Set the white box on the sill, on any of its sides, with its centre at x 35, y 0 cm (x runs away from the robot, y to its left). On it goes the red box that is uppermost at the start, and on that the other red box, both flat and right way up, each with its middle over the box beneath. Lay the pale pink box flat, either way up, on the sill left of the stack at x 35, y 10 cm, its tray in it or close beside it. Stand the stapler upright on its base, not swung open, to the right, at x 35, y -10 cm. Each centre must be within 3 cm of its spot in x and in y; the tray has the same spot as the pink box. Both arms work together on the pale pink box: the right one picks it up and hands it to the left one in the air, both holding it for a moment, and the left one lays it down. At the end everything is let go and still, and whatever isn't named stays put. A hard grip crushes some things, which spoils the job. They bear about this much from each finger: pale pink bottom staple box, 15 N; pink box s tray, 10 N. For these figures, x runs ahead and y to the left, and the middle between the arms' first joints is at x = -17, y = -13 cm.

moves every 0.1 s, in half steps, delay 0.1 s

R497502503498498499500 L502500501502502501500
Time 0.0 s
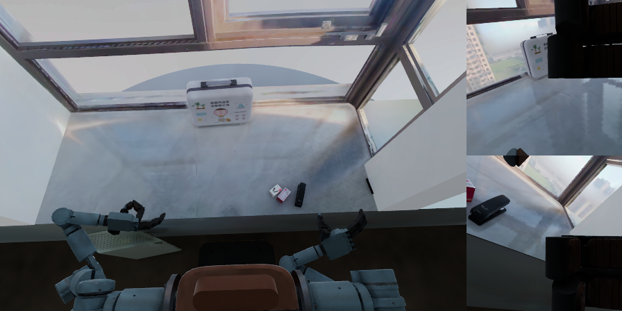C564 R603762304497560580400500497144e600760227 L391762317498537593600499503147e364748251

R489506509494496498500 L504504499501502502500
R475514522485492496495 L512504503508508508500
R462520533477486494500e476500489 L519504505515514513500e471484484
R447526543467480491493e475500493 L526506509522522518500e463478484
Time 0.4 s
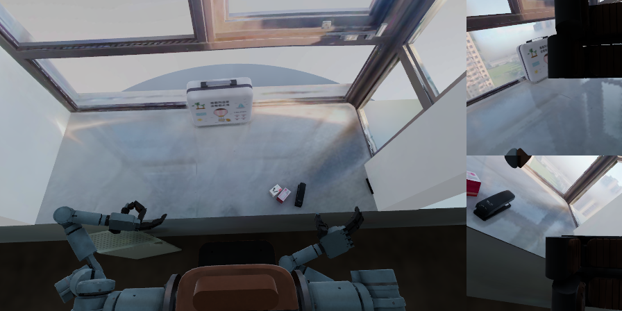C564 R600764307496567574400503492139e599760227 L393761318501530595600503497147e363748252

R439534547457478490493 L531512507527528524500
R433532556457476490491 L542508514534532528500
R433532556458476488494 L549508518538538533500
R432532558460474489492 L550508520542540536500e486478515
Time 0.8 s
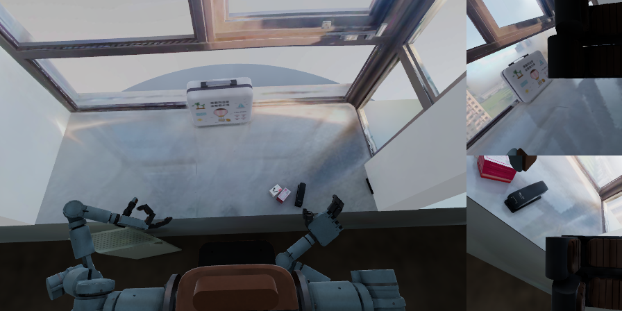C564 R589772317494588547403506475123e595760229 L402763320521509597594526478147e359744252

R430532557459474491493 L550508520544540535500e487480515
R431532556457476490490 L550510516544540537500
R430532557458476488493 L551508518544540535500
R430532559458476488491 L551506518544540535500
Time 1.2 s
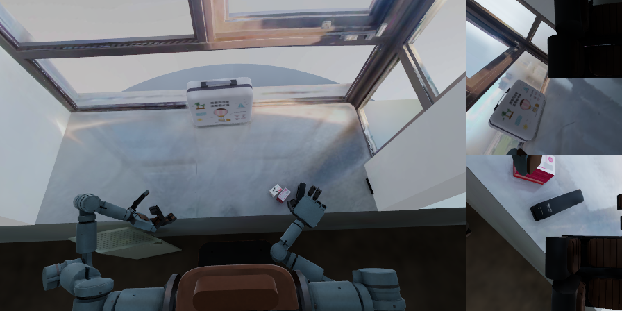C564 R573781329498600510411503454105e588759240 L413765325555484582569564466147e358740256

R430530557457476490494 L549506518542538535500
R430530557459476491491 L548506515544540535500
R430530557459476491493 L546506513544540537500
R441522548465480492494 L544508512544538537500
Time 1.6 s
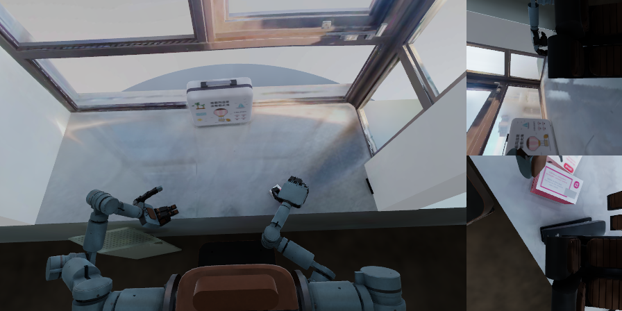C564 R560789341509597476421493440089e579756252 L423766329582481554537589475147e360739260

R451516541472484494500 L545506510544538535500
R468510526485490496500 L539506509537534531500
R480500513494496498500 L531506509532530527500
R488500507e503492519 L528504506527524522500
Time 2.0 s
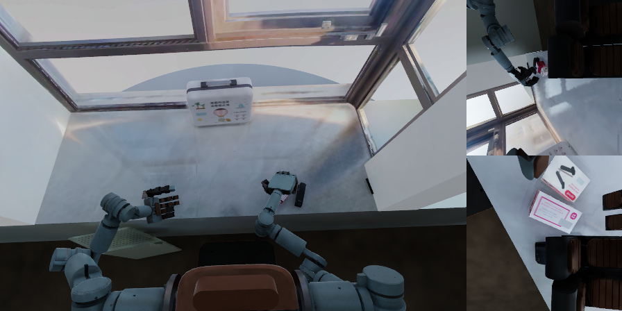C564 R554792346515592464424487436086e573751260 L431767331596490527512599495147e362739262

R493498504e510496517 L522504504520518516500
R499496504 L516502502512510510500
R495498503 L508502502505504504500
R495498503 L504502501
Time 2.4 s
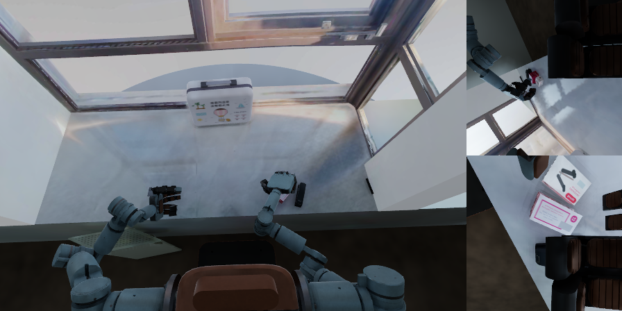C564 R553792346515592463425486435086e574750263 L435768331599498514501600508147e364739263

R495498503
hold
hold
R495510505500496500500 L502502501502500501500
R490522508500494500500 L502502501505504504500
